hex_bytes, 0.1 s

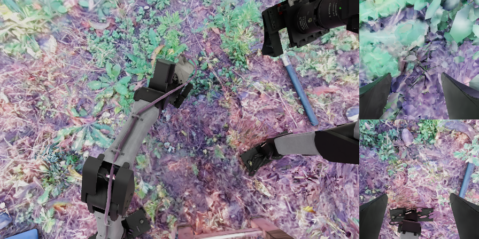R 250 457 279, -21 89 40, 90 1 44, 87. L -30 732 236, 34 82 46, 79 1 -61, 69. Camera 940, -1 99 17, 100 1 0

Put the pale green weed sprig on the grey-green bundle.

80080080080080080000080A7FB7F58068097FB348
